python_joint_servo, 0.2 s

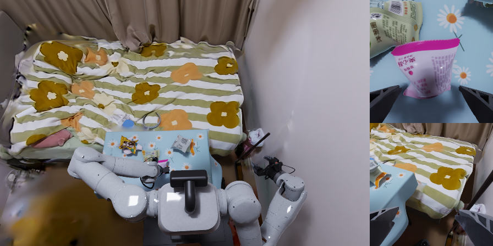R joints -131 -75 151 -121 10 29 72, 250 -413 241, 75 31 -58, 37 -93 -2, 79. L joints 4 -36 51 -129 -125 -13 48, 255 151 67, 29 -13 -95, 0 -99 13, 78. Camera -113 29 1383, 47 -3 -88, -3 -100 2
right.servo_j([-2.287, -1.310, 2.640, -2.119, 0.183, 0.499, 1.251])
right.gripper.move(0.079)
left.servo_j([0.062, -0.624, 0.887, -2.245, -2.177, -0.223, 0.834])
left.gripper.move(0.078)

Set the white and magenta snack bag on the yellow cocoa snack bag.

left.servo_j([0.092, -0.653, 0.879, -2.207, -2.175, -0.239, 0.820])
left.gripper.move(0.079)
